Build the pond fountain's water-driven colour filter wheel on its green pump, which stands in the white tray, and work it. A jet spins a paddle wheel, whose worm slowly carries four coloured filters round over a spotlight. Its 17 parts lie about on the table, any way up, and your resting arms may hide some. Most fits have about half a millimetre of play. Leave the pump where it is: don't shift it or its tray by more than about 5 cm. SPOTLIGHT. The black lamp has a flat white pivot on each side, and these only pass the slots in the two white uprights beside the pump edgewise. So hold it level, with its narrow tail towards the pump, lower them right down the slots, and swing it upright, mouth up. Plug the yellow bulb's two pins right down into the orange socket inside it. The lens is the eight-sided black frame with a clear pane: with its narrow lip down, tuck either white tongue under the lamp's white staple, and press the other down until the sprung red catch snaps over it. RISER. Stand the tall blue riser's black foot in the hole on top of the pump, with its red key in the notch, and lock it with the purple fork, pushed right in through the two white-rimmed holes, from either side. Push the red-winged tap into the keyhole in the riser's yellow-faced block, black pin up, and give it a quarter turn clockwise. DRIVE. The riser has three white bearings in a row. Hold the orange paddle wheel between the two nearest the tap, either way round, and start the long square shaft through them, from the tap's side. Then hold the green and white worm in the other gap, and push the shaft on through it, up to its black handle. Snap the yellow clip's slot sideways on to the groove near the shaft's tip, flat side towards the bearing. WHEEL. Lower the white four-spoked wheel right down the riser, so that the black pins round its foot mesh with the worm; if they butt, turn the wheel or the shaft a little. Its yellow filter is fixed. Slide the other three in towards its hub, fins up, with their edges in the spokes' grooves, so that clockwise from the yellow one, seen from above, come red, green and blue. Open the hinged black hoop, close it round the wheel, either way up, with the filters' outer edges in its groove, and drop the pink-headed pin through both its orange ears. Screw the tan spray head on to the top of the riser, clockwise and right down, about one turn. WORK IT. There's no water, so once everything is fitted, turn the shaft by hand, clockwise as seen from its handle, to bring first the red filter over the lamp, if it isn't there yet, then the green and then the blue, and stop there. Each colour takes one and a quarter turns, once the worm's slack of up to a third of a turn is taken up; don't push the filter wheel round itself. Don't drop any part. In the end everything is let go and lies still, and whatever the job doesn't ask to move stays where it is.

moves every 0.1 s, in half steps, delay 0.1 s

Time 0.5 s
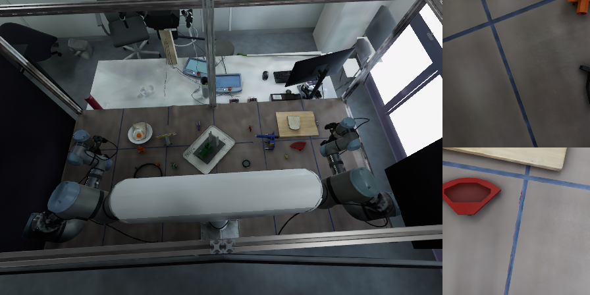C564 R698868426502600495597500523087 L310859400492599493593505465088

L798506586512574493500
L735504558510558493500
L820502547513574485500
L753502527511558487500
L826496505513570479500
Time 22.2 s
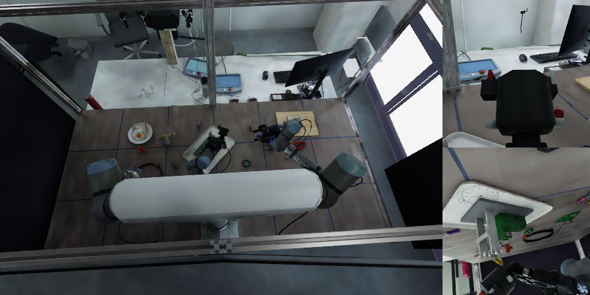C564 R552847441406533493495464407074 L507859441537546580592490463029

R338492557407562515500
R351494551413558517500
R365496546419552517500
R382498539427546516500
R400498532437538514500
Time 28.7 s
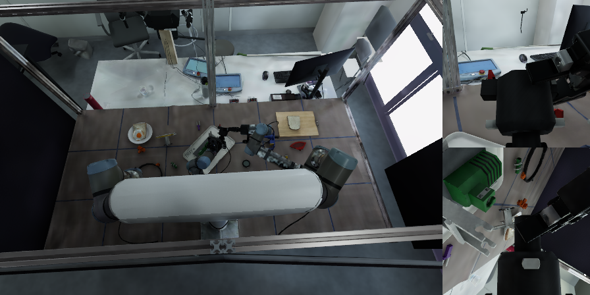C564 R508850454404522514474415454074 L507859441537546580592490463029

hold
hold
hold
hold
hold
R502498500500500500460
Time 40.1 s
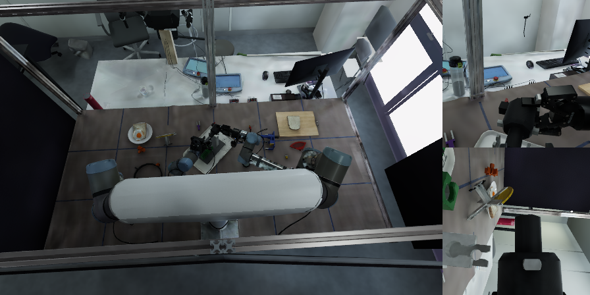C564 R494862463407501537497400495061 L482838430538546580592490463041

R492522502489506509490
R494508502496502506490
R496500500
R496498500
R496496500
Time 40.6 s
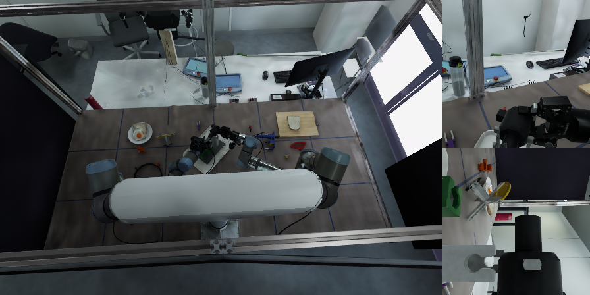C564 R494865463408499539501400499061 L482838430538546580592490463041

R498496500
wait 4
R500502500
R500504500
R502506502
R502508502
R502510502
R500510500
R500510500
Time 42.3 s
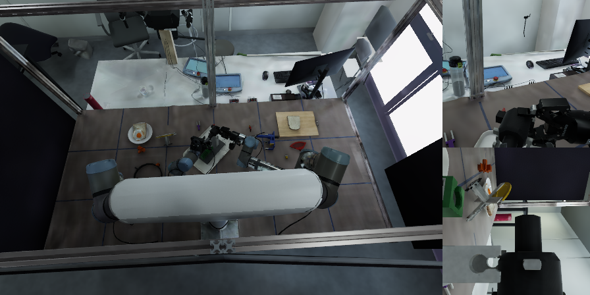C564 R493866463408498539502400499061 L482838430538546580592490463041

R500512500
R500510500
R500510498
R500510498
R500512498
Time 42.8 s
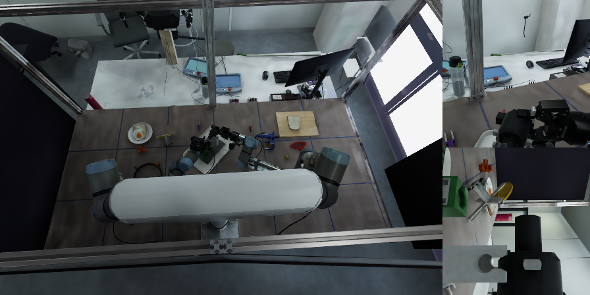C564 R493867463408498539502400499061 L482838430538546580592490463041

R500512500
R500510500
R500510500
R500508500
R500508500
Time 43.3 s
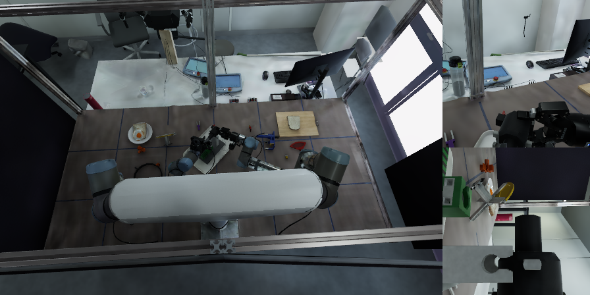C564 R493869463408498539502400499061 L482838430538546580592490463041

R500508500
R500508500
R500508500
R500508500
R500508498
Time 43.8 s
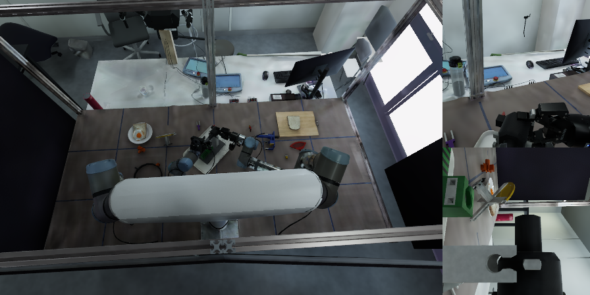C564 R493869463408498539502400499061 L482838430538546580592490463041

R500508498
R500510498
R500510500
R500510500
R500508500
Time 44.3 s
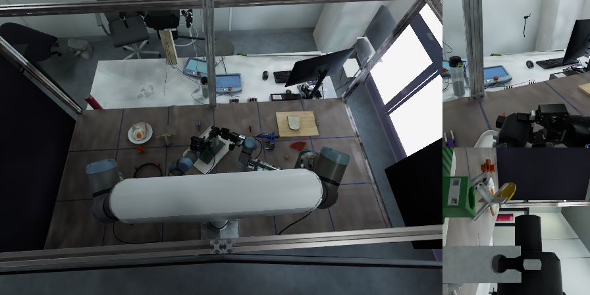C564 R493870463408498539502400499061 L482838430538546580592490463041

R500508500
R500508500
R500508500
R500500500
hold
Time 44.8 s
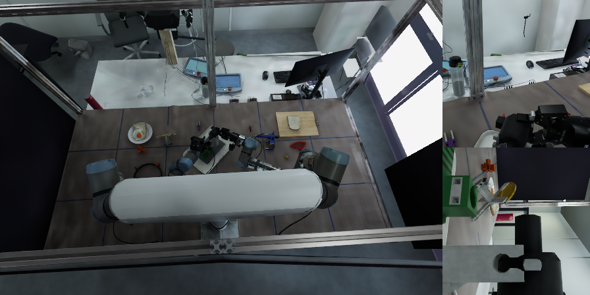C564 R493870463408498539502400499061 L482838430538546580592490463041

hold
hold
hold
hold
hold
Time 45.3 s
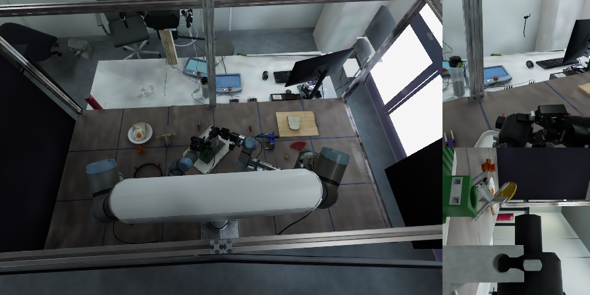C564 R493870463408498539502400499061 L482838430538546580592490463041

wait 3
R502504500
R502504500
R502506500
R502506500
R502506500
R500506500
R500508500
R500508500
R500508500
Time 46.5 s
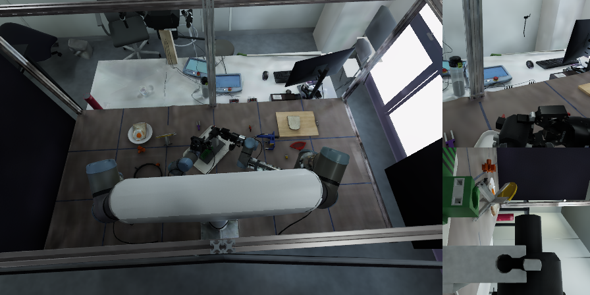C564 R494871463408498539502400499061 L482838430538546580592490463041

R500506500
R500506500
R500506500
R500506500
R500508500
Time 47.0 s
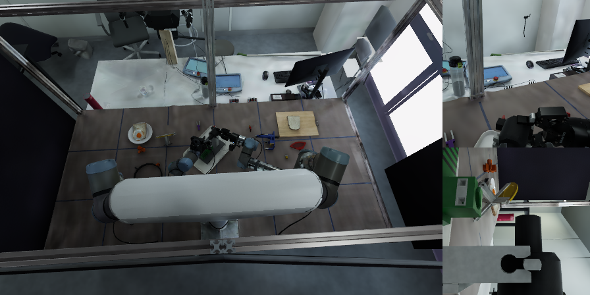C564 R494872463408498539502400499061 L482838430538546580592490463041

R500508502
R500508502
R500506502
R500506502
R500506502
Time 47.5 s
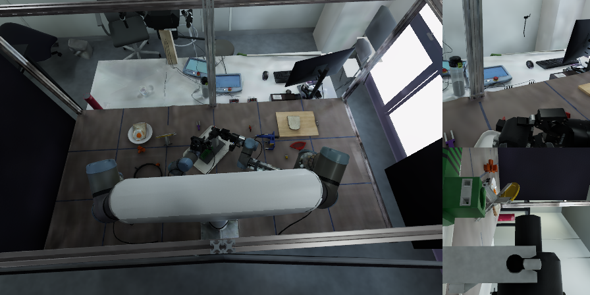C564 R494873463408498539502400499061 L482838430538546580592490463041

R500508502
R500506502
R500506502
R500506502
R500506502
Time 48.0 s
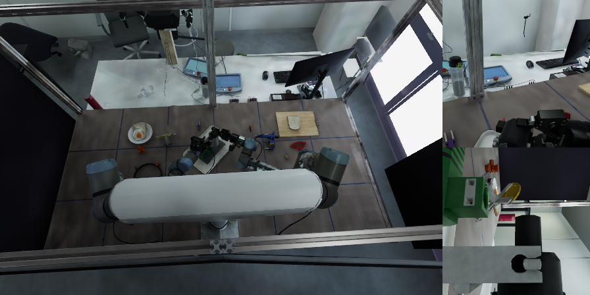C564 R494874463408498539502400499061 L482838430538546580592490463041

R500506502
R500506502
R500506502
R500508502
R500506502
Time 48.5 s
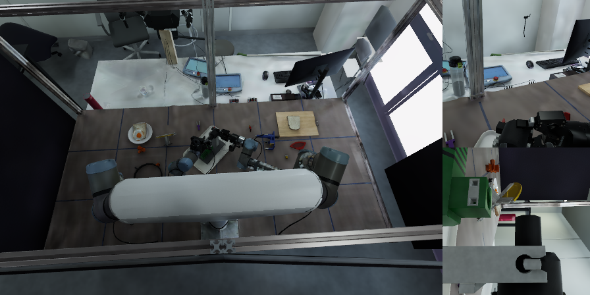C564 R494875463408498539502400499061 L482838430538546580592490463041

R500506502
R500504502
R500504502
R500504502
R500504502
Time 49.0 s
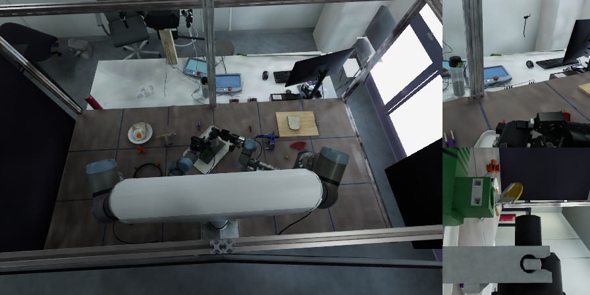C564 R494876463408498539502400499061 L482838430538546580592490463041

R500504502
R500504502
R500506502
R500506502
R500506502
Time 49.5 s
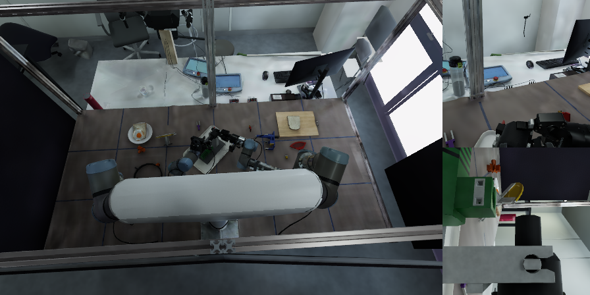C564 R493876463408498539502400499061 L482838430538546580592490463041

R500500500
hold
R500498498
hold
hold
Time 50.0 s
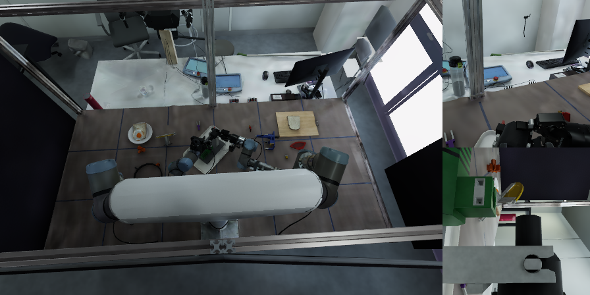C564 R494876463408498539502400499061 L482838430538546580592490463041

hold
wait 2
R500496500506500496490
R498492500513500491490
R498490500519500485490
R498488500523500481490
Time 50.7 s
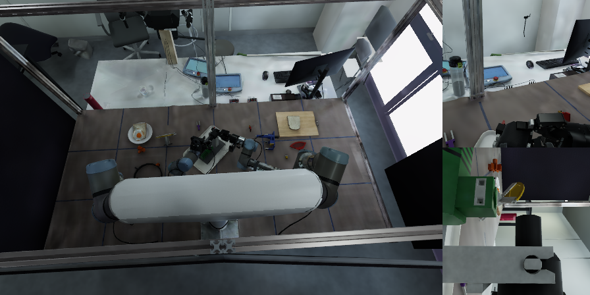C564 R494876463408499539499400495061 L482838430538546580592490463041

R498488500525498479490
R498486500527498478490
R498486500527500478490
R498486498529500478490
R498486498529500478490
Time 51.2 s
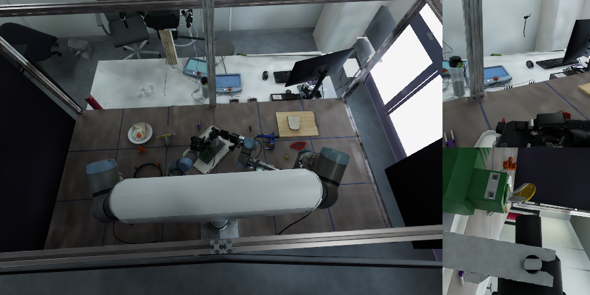C564 R493874463408504539487403481061 L482838430538546580592490463041

R496486498529500478490
R496486498527500478490
R496488498527500478490
R496488498527500478490
R496488498527500478490
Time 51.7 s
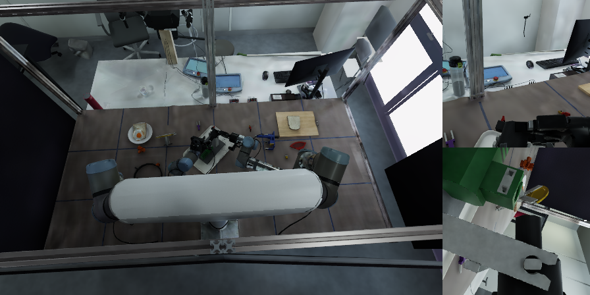C564 R493873462409509540478408469061 L482838430538546580592490463041

R496488498527500478490
R496488496527500478490
R496488496527500478490
R496488496529500478490
R494488496529500480490
